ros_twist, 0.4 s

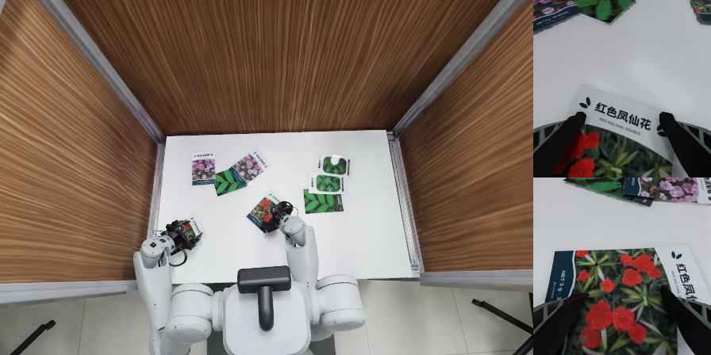R 353 -30 15, 48 42 -77, 66 -75 1, 82. L 305 305 15, 48 -45 -75, -68 -73 0, 82. Camera 76 -16 1301, 33 -1 -95, -6 -100 -1

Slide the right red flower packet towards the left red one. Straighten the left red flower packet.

right_twist: {linear: {x: 0.000, y: 0.000, z: 0.000}, angular: {x: 0.00, y: 0.00, z: 0.00}}
right_gripper: {position: 0.082}
left_twist: {linear: {x: 0.002, y: 0.001, z: -0.004}, angular: {x: 0.00, y: 0.00, z: 0.00}}
left_gripper: {position: 0.082}
